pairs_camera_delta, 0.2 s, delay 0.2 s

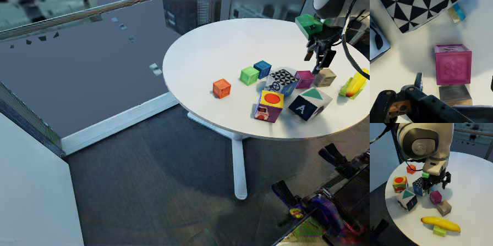R 494 -220 702, 7 63 78, 10 -78 62, 88. Camera 526, -6 -63 -78

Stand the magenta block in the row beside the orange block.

position x=+1 y=+25 z=+34 rotation rx=-0.5 ry=-3.2 rz=-3.5
